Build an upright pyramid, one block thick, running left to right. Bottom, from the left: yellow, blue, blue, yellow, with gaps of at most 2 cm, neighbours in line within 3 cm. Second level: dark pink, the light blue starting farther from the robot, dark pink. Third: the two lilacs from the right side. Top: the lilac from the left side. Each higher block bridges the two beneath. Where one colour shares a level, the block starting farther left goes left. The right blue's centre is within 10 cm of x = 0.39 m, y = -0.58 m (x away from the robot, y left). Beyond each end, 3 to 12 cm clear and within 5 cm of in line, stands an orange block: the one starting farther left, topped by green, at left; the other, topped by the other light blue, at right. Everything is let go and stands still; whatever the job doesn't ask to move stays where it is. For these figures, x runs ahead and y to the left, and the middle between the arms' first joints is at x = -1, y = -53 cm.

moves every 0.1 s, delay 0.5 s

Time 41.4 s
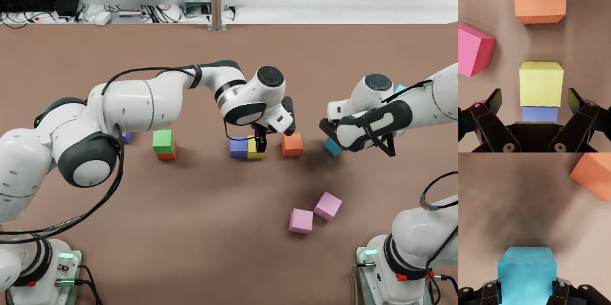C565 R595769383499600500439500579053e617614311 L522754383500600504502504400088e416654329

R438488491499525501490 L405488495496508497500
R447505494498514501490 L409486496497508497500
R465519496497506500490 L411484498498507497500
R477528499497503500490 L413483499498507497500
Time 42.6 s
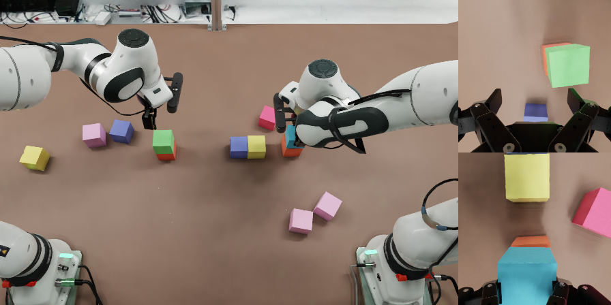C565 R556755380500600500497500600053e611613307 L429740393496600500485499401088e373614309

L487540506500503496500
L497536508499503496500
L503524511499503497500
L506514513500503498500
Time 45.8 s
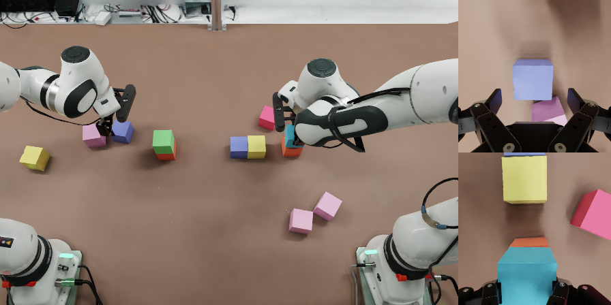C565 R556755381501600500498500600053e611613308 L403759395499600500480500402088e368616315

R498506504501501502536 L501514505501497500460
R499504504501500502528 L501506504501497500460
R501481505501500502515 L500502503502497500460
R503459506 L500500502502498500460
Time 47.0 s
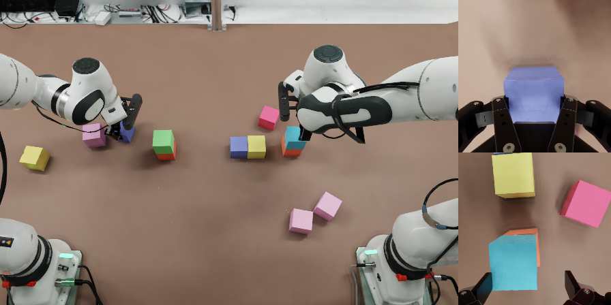C565 R565745388501600499504501600088e613612304 L407769396500600499477499403057e369619321

R579508535500515502500 L575444469500490498490
R579509541501515502500 L582458468499490497490
R579510544501514502500 L587477468498490497490
R580511546501514502500 L590491469497490497490
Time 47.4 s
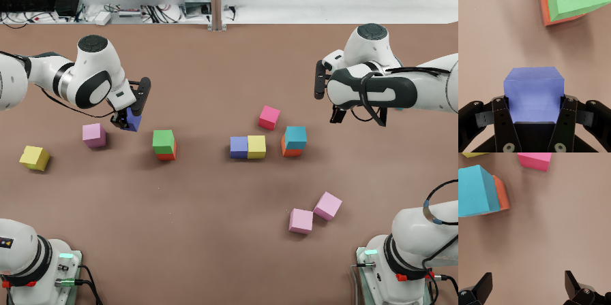C565 R593742399502600500521500598088e617611302 L420743394498600500481500402057e370614308

R581511546501512502500 L590515474497490498490
R581511546500511501500 L587534481497491499490
R579515544500508501500 L578556489497492500490
R577518543499506501500 L573570495497492499490
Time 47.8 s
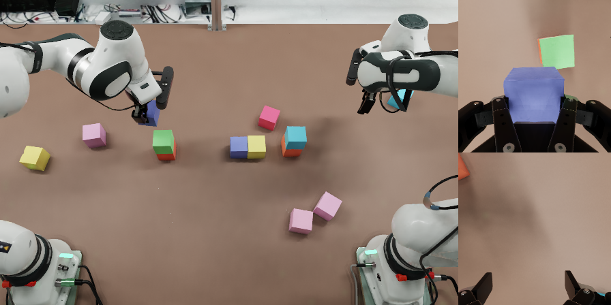C565 R622743410501600500542500591088e623613309 L446727385499600503489502401057e374613303

R564526537499503501500 L564579499498493499490
R553532532 L557581502499494499490
R534534524 L548572503499495499490
R521532517500497501500 L542561503500497499490
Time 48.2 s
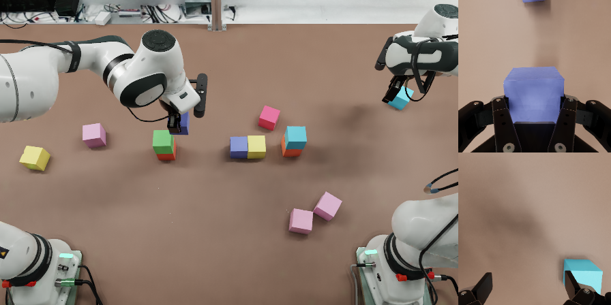C565 R645745420501600500554499584088e630617319 L466732379499600502495502400057e381617311

R510521512501496501500 L534544503
R505510509502496500500 L528531503
R503501506502496500500 L520516502502498500490
R503497505503496499500 L514505501503498500490
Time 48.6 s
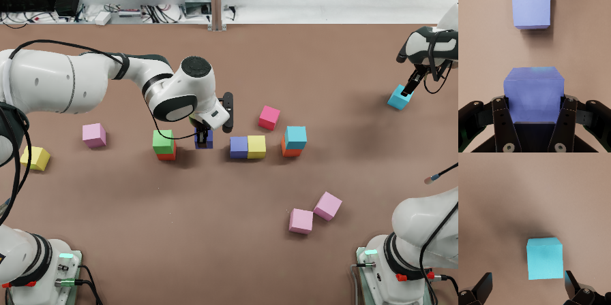C565 R664755429500600499558501581088e638625331 L484759378500600499500499400057e393630327

R503497504502496500500 L509500500503498500490
R502498503502497500500 L506497499503498500490
R502498503502497500500 L505498498502498500490
R502498502502497500500 L504498497502498501490
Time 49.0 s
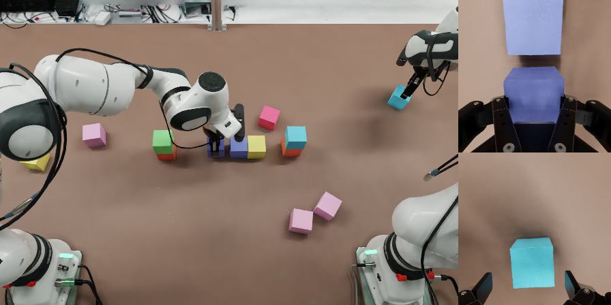C565 R665759431500600498558502581088e640628335 L490770379500600497500497400057e399639333

R502498502502497500500 L504499497
R502498502502497500500 L504499496
R502498502502497500500 L504499496
R502498502502497500500 L504499496
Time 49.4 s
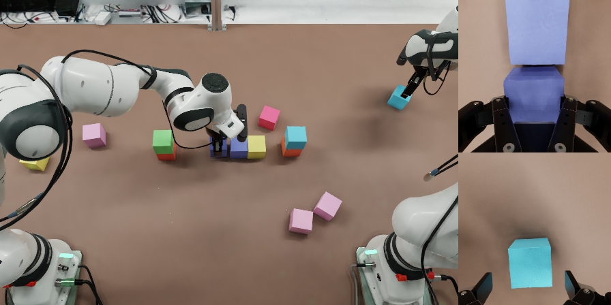C565 R665759432500600498558502582088e640628335 L491769380501600498500498400057e400640334

R502498502502497500500 L504499496
L504499496
L503499497
R498499499 L502499498
R498500499
R498500498 L498498501
R498500498 L497498502
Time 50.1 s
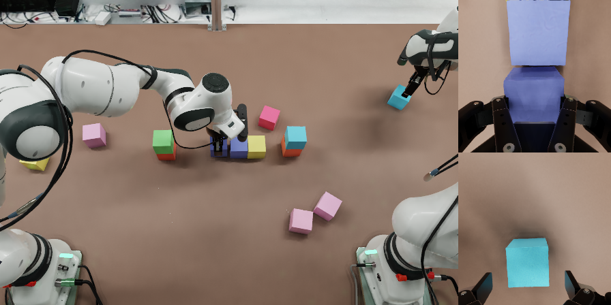C565 R666758432500600499556500583088e640628335 L491770379500600499501499400057e401640334

R498500498 L497498501
R498500498 L498498501
R498500498 L498498500
R498500498 L498498500
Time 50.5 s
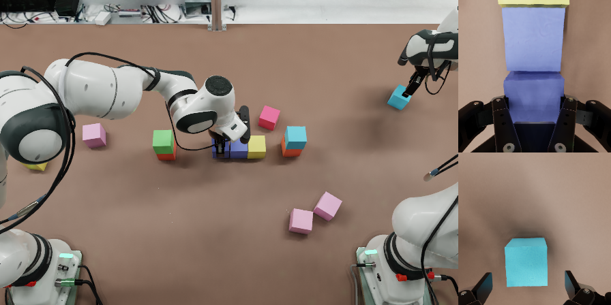C565 R666758432500600500555500583088e640628335 L492770378500600499502499400057e402640333

R497500498 L498498500
R497500498 L498498500
R497499498 L498498500
R498498499 L498499500
R499498499 L498498500
R500498499 L498499500
R500498499 L498498500
R499510499 L499504501
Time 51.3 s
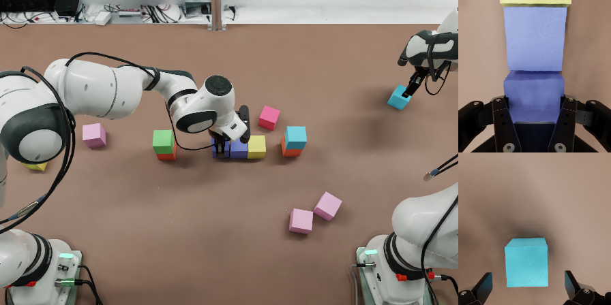C565 R666759432500600500555500583088e640628335 L492770379500600499502499400057e402640333

R499523499500499500500 L499509501
R499533500 L500511501
R500540503 L501513500
R501536505 L502513499500500499531
R502530506 L503511500500500499531
R502520506499499500460 L504508500500500498531
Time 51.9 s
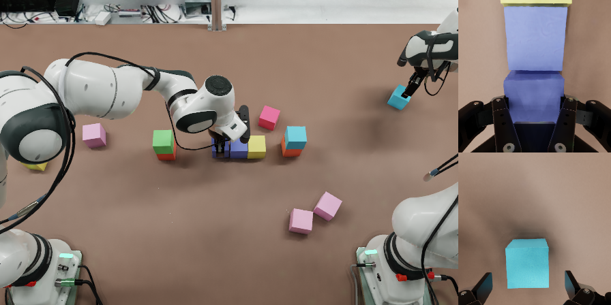C565 R666760432500600500555500583088e640629336 L492770379499600500502500400057e402640333

R503512507500499499460 L504505500500500498523
R503507508500499499460 L495484500500500498509
R503506508500499499460 L486464499
R494489503499499499460 L471440498
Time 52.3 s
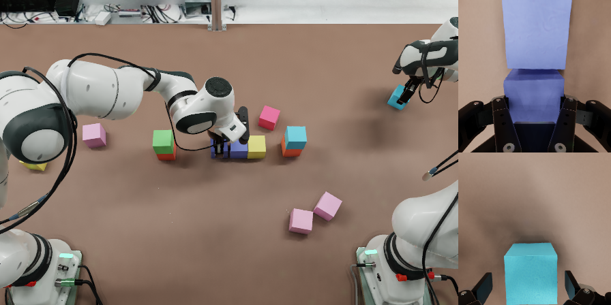C565 R665770431499600500555500583088e641632338 L491772379499600500502500400072e402641333

R486473499499499499460 L456422494499502499500
R464458496499498499460 L436419488498503500500
R444446491499497499460 L421424484498504500500
R424449486499496500490 L407444481498504500500
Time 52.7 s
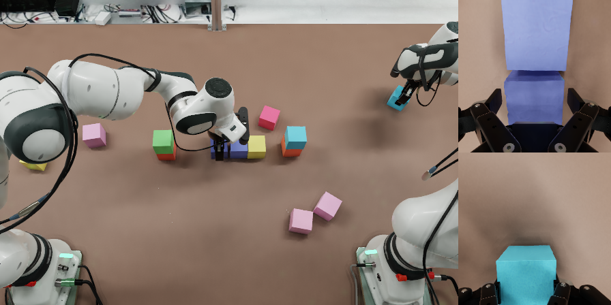C565 R665771431499600500555500584054e641632339 L491769380500600501502501400088e399637331

R413458483498495500490 L398461479498504500500
R409472482498495500490 L393482478498505500500
R410483484498495499490 L393496478498505499500
R412490487498494499490 L395504480499505498500
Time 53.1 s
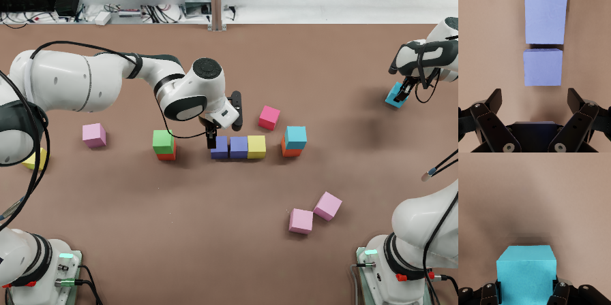C565 R658764432500600501552499586054e638629336 L481748382500600502501502400088e391627324

R414492490498493499490 L397508482500504498500
R416492491498492498490 L398507484501504498500
R417490492499492497490 L400506484502504497500
R418489491499491497490 L401505484502504497500
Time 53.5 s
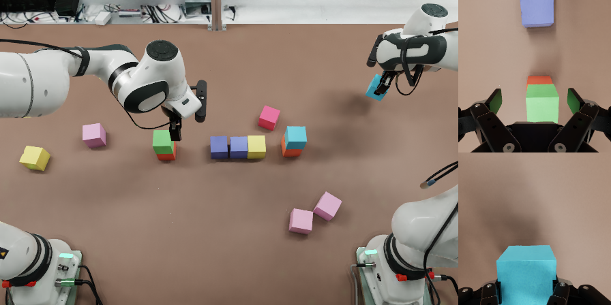C565 R630753430499600502544499590054e629623330 L453738380498600500497499400088e377615308

R419487490499491497490 L402504484502504497500
R420487485499491496490 L403504485502504497500
R422487481499491496490 L404504485502504496500
R424488474500491496490 L405505486502504496500
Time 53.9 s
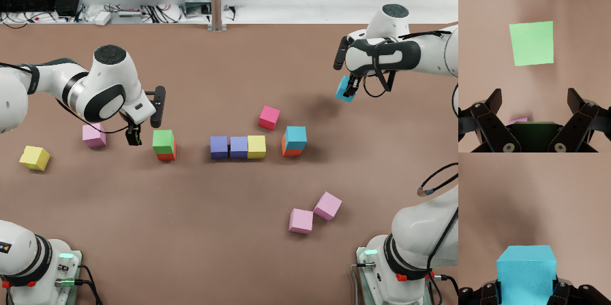C565 R597752426497600501533500594054e621621328 L419742377497600498492498400088e369610292

R426489469500491496490 L406505486503504497500
R429489463500492496490 L406506487503504498500
R431488459500492496490 L406507487503505499500
R432487457501493496490 L408511488503505500500
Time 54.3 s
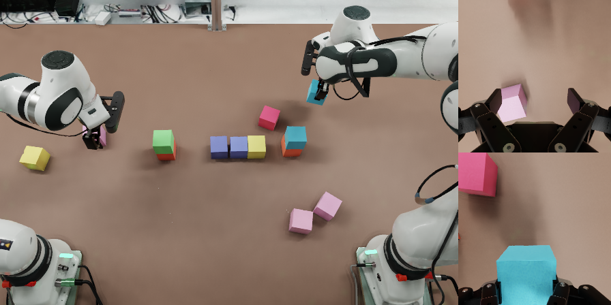C565 R573750421497600500523501597054e615621327 L393743375497600498489497401088e364609283

R433486457501493496490 L412514488503504500500
R433486457502494496490 L426522489502503500500
R432486458502494497490 L440530491502503500500
R433491460502496497490 L460536494
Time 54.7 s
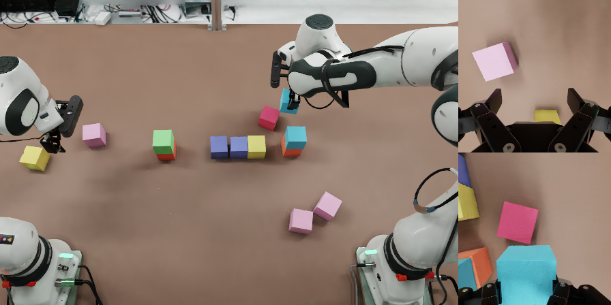C565 R548749408497600499511502599054e609621325 L364745373500600498486498401088e360609278

R433497463502497497490 L474539496
R442509473501499497490 L486530497
R448521481 L492520497
R463529494500502498490 L495510498
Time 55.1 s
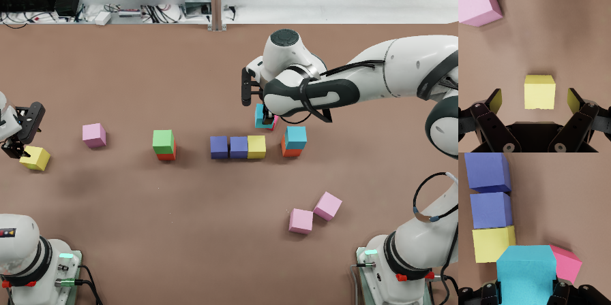C565 R523746390497600499500501600054e602621322 L338750370500600501485501401088e357609280

R473533503500503498490 L495504499
R483525511500504498490 L495502500
R488515514501504499490 L495502500
R491506515502503500490 L495502500
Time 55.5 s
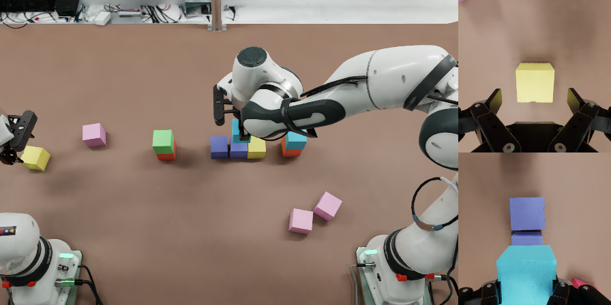C565 R507746378498600500496500600054e597623321 L334757369500600500484500401088e355609286

R492501514503503500490 L495502500
R493499512503503499490 L495502500
R493499511503503499490 L495502499
R494500510502503499490 L496502498
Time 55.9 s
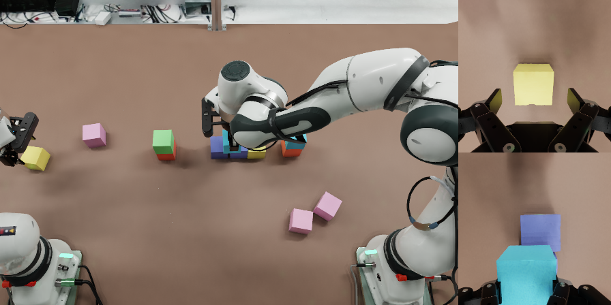C565 R503754376500600498496502600054e593627325 L334758369500600499484499401088e355609288

R494500510502503499490 L498502498
R494500510502503499490 L500502499
R494500510502503499490 L501502499
R495500510502503499490 L501502499
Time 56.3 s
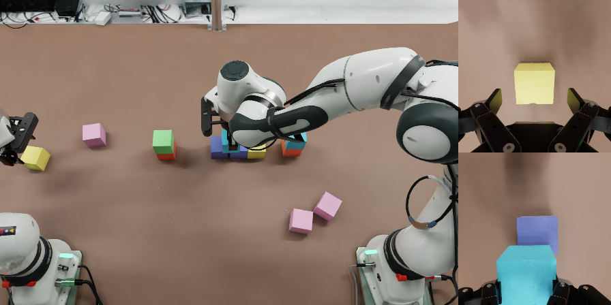C565 R502754376499600498496502600054e592628326 L333758370500600500483500402088e355609288

R495501508 L501502499
R496502504 L501502499
R498503502 L501502499
R498502501 L501502499
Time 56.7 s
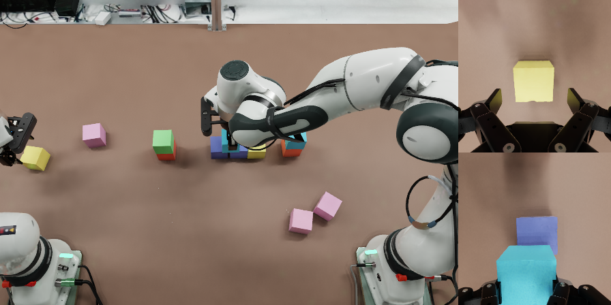C565 R502754377499600499497501600054e592628326 L332758370500600500482500402088e355609288

R499501501 L501502499
R499501502
R499501502
R499501502
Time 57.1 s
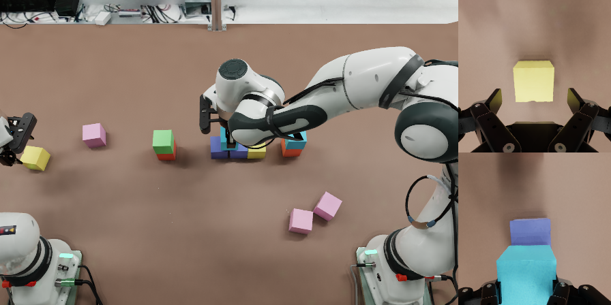C565 R501754379499600500498500600054e592628327 L332758370500600500482500402088e355609288

R499501502
R499501502
hold
hold
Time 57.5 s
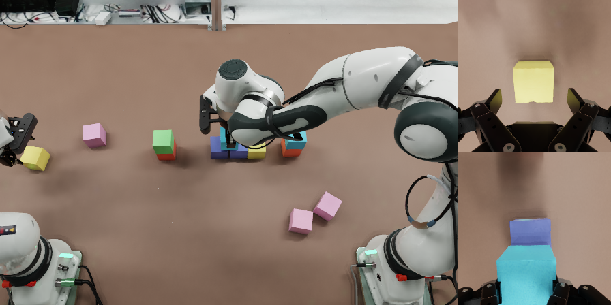C565 R501754379499600500498500600054e592628327 L333758369500600500482500402088e355609289

hold
hold
hold
hold
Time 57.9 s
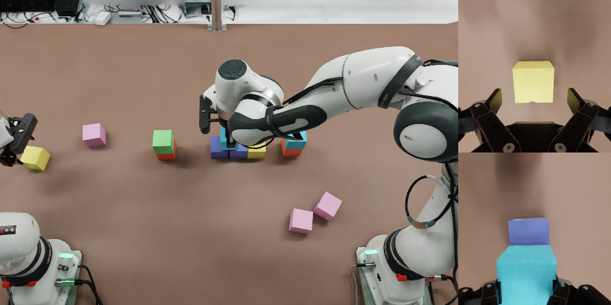C565 R501755379500600500499500600054e591629327 L332758369500600500482500402088e355609289

hold
hold
R500505500 L500512501
R500510501 L500524501
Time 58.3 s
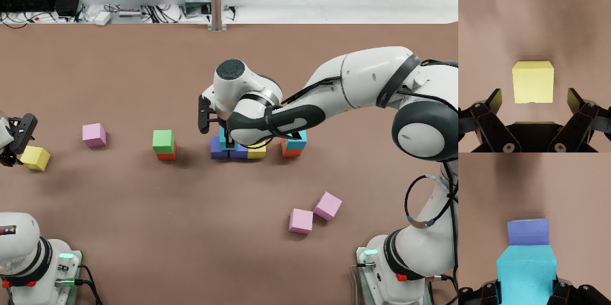C565 R500755379500600500499500600054e591629328 L333758369500600500482500402088e355609289

R499512501 L499534502
R499513501 L499541502
R498510501500500501535 L499536502
R497508502501500501535 L500529503
R497505502501500502535 L501518505498500499460
R497503502501500502527 L502510507499500499460
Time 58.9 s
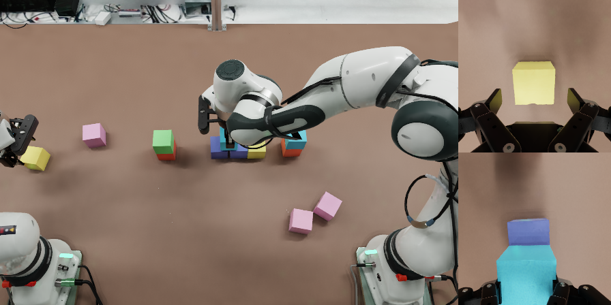C565 R501757379501600499499501600054e591630329 L333763369499600502482502402088e354610294

R497483502501500502514 L502505509499500500460
R497464503 L502503508499500500460
R509446510501505501500 L512485506499500500460
R524433516500510501500 L521468505499500500460
